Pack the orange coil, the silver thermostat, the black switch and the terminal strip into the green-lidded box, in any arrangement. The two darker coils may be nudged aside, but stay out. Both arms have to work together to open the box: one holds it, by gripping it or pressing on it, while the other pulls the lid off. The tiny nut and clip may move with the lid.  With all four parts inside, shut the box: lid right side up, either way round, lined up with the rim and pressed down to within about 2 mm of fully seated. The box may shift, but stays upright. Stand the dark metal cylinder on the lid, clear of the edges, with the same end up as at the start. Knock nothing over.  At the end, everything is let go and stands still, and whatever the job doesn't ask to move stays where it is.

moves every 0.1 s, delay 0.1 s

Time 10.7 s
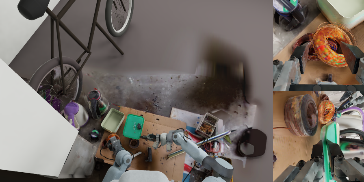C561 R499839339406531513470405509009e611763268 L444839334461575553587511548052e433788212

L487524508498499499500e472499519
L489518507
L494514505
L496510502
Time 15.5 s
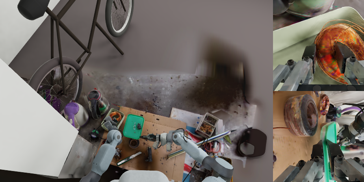C561 R499839339406531513470405509009e611763268 L440848383479568570584476549028e421789246

L500511499
L501504500500500500517
L501502500500500500517e496498502
L502501499500500500515e495498502
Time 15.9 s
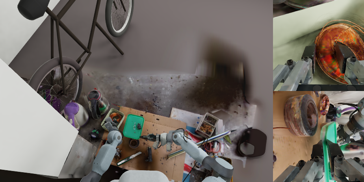C561 R499839339406531513470405509009e611763268 L440852382479569570584476549034e421789246

L500502499500500501505
L500502498
L500502499
L500502499
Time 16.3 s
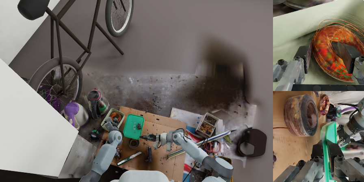C561 R499839339406531513470405509009e611763268 L440851383478568570584476549044e420789247

L500502499
hold
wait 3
L502483494499501500500
L504466487499503501500
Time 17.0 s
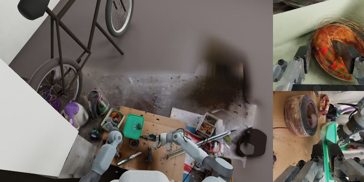C561 R499839339406531513470405509009e611763268 L440851382478569569584477549044e420789246

L506453487500504500500
L506454486500503500500
L519461484502504502500
L533470481504506503500
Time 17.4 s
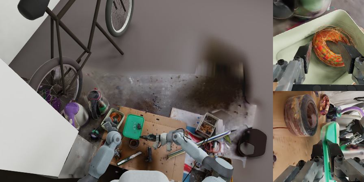C561 R499839339406531513470405509009e611763268 L442836376480569569587480546044e416788243

L550484477500509502500
L556490477496511502500
L558491479495511502500
L557489481495510503500
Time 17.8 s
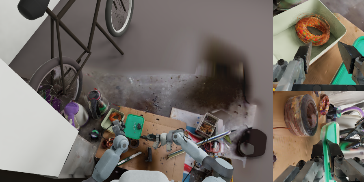C561 R499839339406531513470405509009e611763268 L460830367485570570592485535044e419789241

L559490480495510503500
L558489481496511502500e515502520
L557490481496511502500e512501524
L554490482496510503500
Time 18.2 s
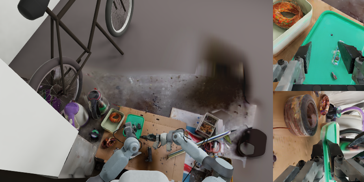C561 R499839339406531513470405509009e611763268 L482827359491575566597491523044e427791246

L544492486496508502500
L530496490497505501500e506498521
L512498496e495496518
L504497501
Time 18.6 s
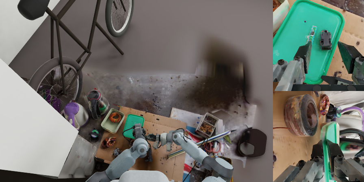C561 R499839339406531513470405509009e611763268 L497825354496578562599494514044e432791253

hold
hold
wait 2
L500511504499501499500
L500522508
